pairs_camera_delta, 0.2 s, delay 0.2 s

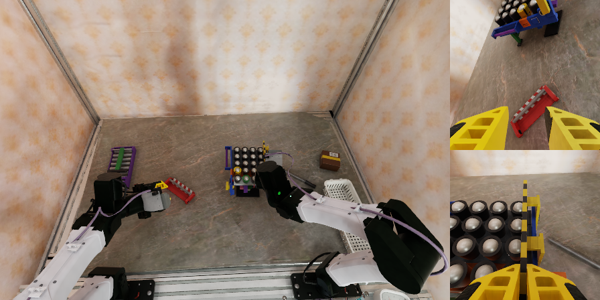R 145 66 839, -1 -38 92, 100 1 1, 5. L -188 137 756, 67 -15 73, 24 97 -2, 33. Camera 833, 2 -62 -78

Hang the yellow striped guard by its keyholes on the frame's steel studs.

R: position x=+0 y=-2 z=+1 rotation rx=+0.6 ry=+0.0 rz=+0.2 grip=+17 | L: position x=-3 y=+1 z=-2 rotation rx=-2.4 ry=-1.5 rz=-2.2
